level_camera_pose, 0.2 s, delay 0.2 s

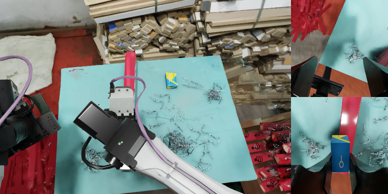R -76 605 135, -11 87 48, 99 9 7, 29. L -292 549 124, -25 89 39, 85 1 52, 86. Camera 764, -1 92 38, 100 1 0
R481651284489587548599509507029 L427637281475589539585501552086

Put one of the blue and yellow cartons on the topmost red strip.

R482661284501588547600501496019 L427637281475589539585501552087
